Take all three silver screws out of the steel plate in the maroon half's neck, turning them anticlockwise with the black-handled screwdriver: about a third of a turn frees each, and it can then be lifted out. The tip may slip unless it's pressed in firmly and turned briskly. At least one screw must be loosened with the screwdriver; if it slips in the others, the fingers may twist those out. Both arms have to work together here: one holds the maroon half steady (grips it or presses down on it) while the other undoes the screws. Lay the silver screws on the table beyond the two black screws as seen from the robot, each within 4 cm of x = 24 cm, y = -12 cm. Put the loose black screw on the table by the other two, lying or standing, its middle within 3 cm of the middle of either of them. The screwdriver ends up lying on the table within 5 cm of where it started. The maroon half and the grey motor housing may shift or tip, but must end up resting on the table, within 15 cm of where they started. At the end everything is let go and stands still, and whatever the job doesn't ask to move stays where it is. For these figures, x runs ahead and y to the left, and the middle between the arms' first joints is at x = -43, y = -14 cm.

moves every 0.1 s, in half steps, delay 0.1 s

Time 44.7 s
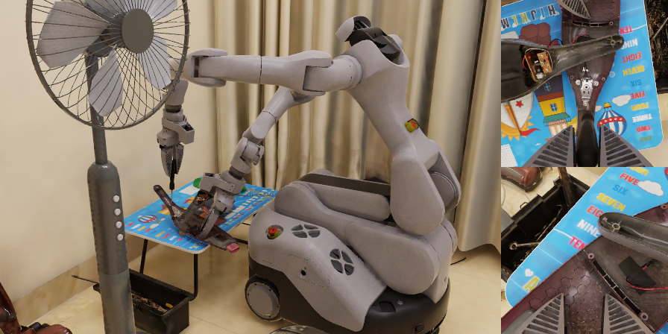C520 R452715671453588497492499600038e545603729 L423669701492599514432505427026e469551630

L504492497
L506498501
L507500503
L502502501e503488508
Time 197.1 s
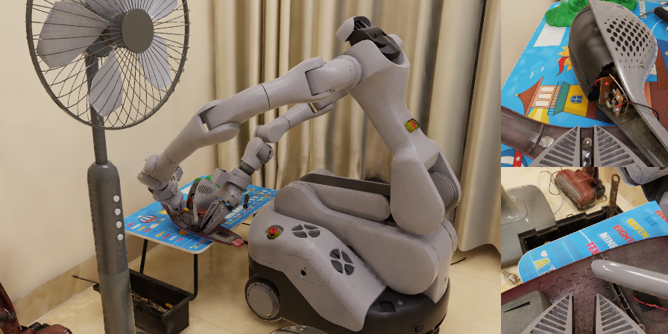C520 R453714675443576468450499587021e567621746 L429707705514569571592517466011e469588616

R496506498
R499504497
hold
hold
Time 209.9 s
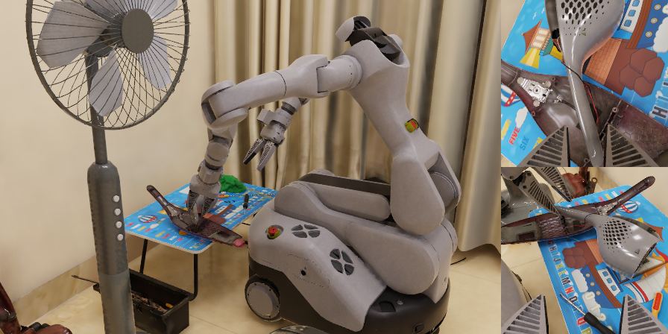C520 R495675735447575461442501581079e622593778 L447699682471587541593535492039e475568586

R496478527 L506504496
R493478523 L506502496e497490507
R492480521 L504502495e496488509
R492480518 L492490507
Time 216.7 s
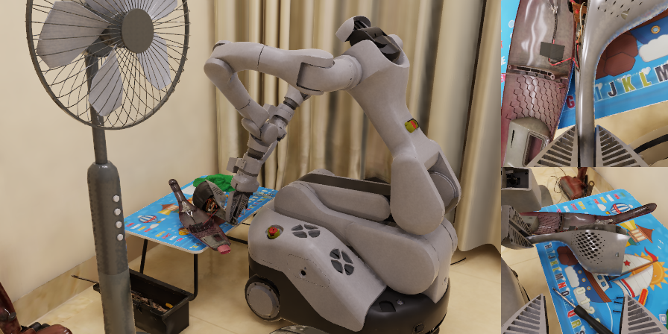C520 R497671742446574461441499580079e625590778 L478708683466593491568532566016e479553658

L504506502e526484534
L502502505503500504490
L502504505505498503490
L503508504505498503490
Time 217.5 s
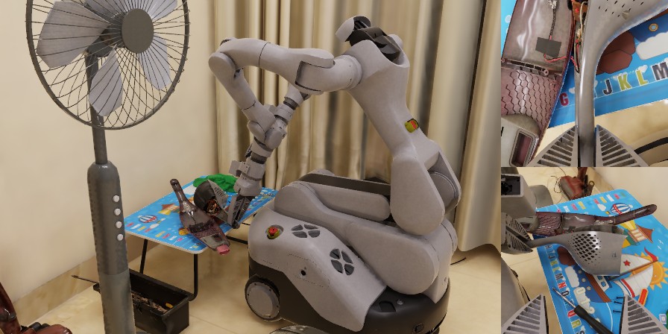C520 R497671742446574461441499580079e625590778 L479710683464593494567531568016e483553664

L498498504
L498498504
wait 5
L500506500504500502490
L501510498
L502510496504500502490
L502512496
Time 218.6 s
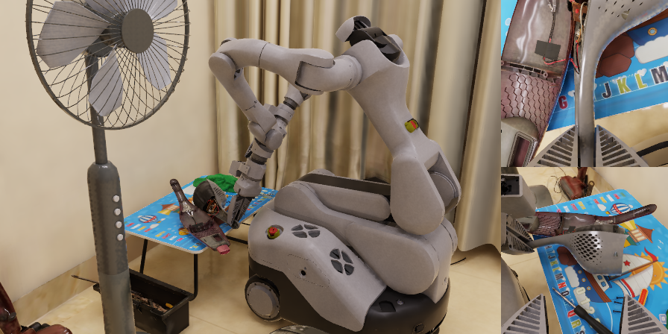C520 R497671742446574461441499580079e625590778 L479711684463593496566530569016e483553664

L504514495504500502490e511508514
L504510497e512504517
L504508497504500502490
L504508497
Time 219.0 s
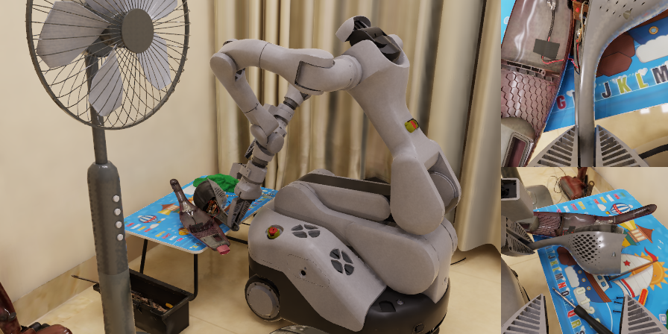C520 R497671742446574461441499580079e625590778 L479713684461592498566529570016e484555666

L504506497502500501514
L502504496500502500506
L502504496
L503502495
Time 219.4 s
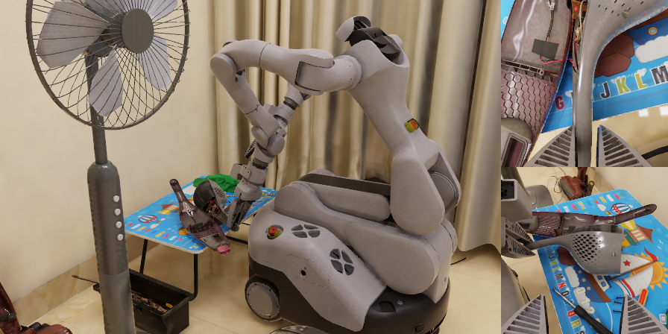C520 R497671742446574461441499580079e625590778 L479713684461592500566528570022e484555666

L504502495
L504502497
L502502496500500500513
L501502498500500500513
L501500498500500500508
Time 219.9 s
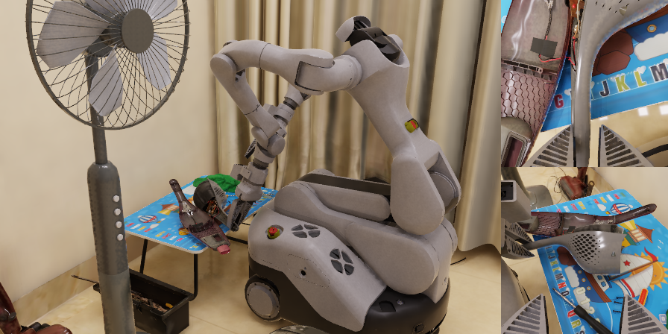C520 R497671742446574461441499580079e625590778 L479714684461592500566528570029e484556666

hold
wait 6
L496498498500500500509
L495496496500500500509
L494490493500500500514
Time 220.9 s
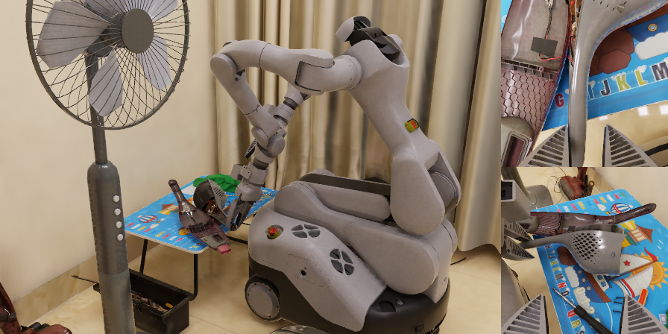C520 R497671742446574461441499580079e625590778 L479713683461592500566528570038e484555666

L494488493500500500510
L494476495500500500506
L495468496
L495458496
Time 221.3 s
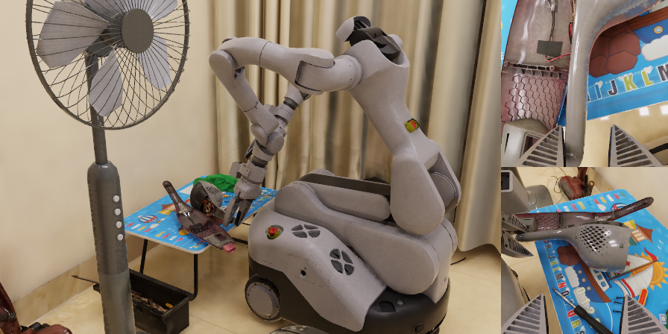C520 R497671742446574461441499580079e625590778 L478710682461592499566528570049e484552664

L494454493
L484454492505504504500
L476456491509510509500
L462462487517518515496
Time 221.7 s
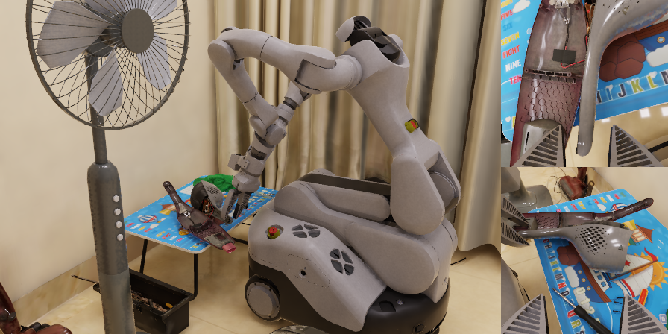C520 R497671742446574461441499580079e625590778 L476702680459591502567529568049e483545661

L455466488522522519500
L456468486522524519500e521514532
L459470488520524518500e444538427
L477480498515516511500
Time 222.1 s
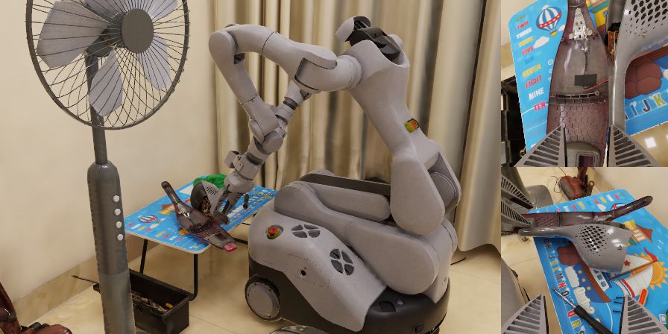C520 R497671742446574461441499580079e625590778 L466694678450583524575528559045e481546656

L474490481514514509500e393552284
L481500475506506505500
L485504475e476518425
L495504491
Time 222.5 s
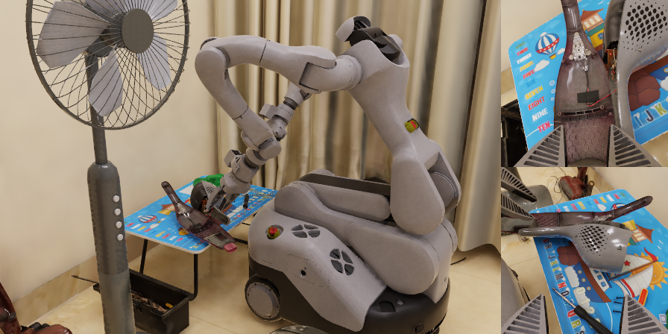C520 R497671742446574461441499580079e625590778 L464693676448579532578528556045e470551636

hold
hold
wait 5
L482506500512500497477
L465512499524500496477
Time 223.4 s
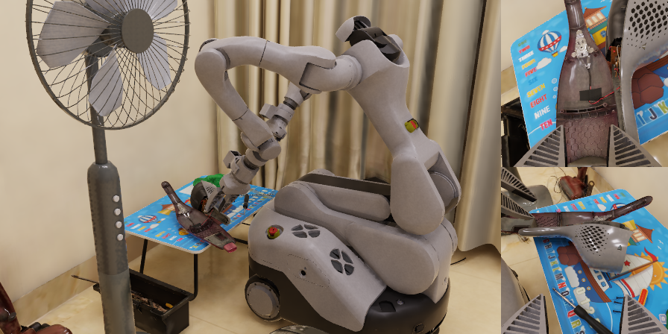C520 R497671742446574461441499580079e625590778 L463693677449578536579526555033e470554624

L443520484530496492490e518566245
L435524478533494491500e551568272
L435522474536492493500e570566318
L443522467536492493500
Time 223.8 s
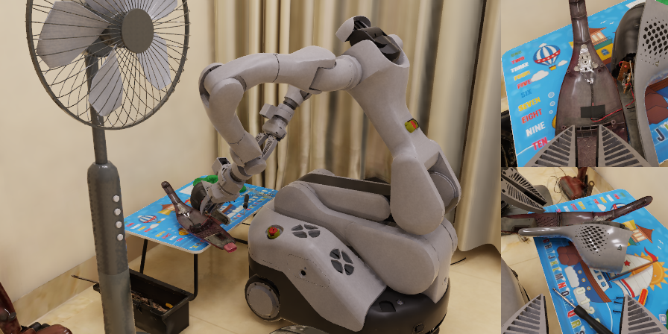C520 R497671742446574461441499580079e625590778 L454696676453572551581511558021e473563592

L466524460537496491500
L480524453536498493500
L487526452534498494500
L497532454530498492500
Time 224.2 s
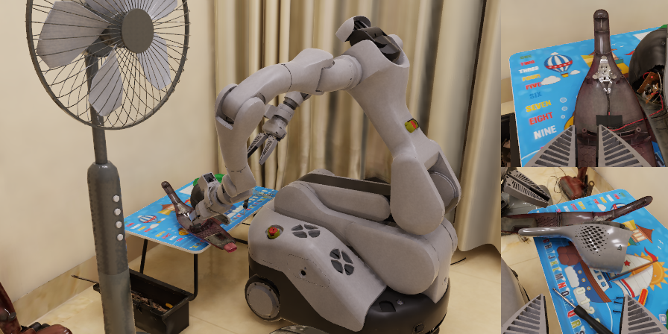C520 R497671742446574461441499580079e625590778 L446699671455558568580492560021e481574578

L507546470517500492500
L511546490506502496500
L508532506
L505522509
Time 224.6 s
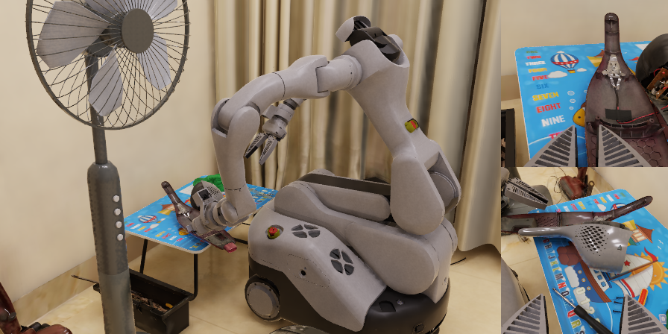C520 R497671742446574461441499580079e625590778 L445706666456551574579483559021e478584583

L502516510e498518510
L499512511
L503516504
L502512505
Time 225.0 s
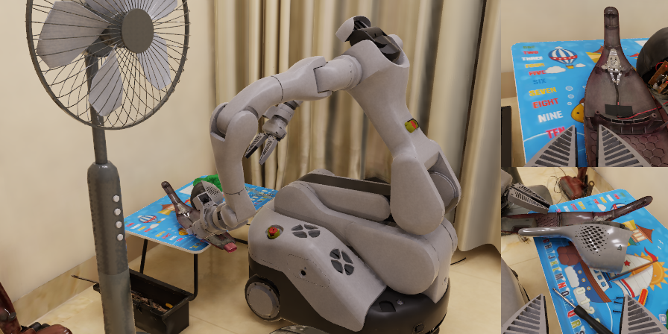C520 R497671742446574461441499580079e625590778 L445710667457552574579483559021e478587586

L498506508
L496506509
L496508509
L498504508
